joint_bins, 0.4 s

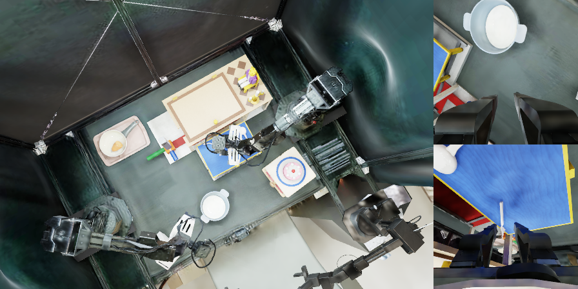R joints 7 -7 39 -41 39 67, 38 -94 128, 36 45 -82, -85 53 -8, 26. L joints -39 -5 14 20 76 12, -152 158 211, 20 -28 -94, -53 77 -34, 17. Camera -109 9 1459, 12 -7 -99, -48 -88 0

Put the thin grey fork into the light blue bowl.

117 127 125 152 126 98 106 128 128 128 128 128 128 71
